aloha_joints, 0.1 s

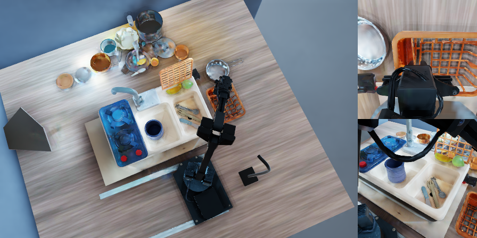R joints -41 22 14 0 50 51, 266 -228 -7, 6 -2 -100, -100 3 -6, 13. Camera -27 76 1131, 23 -9 -97, -41 -91 -1
[-0.710, 0.390, 0.247, -0.004, 0.876, 0.896, 0.23]

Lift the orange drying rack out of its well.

[-0.711, 0.391, 0.245, -0.003, 0.878, 0.888, 0.47]
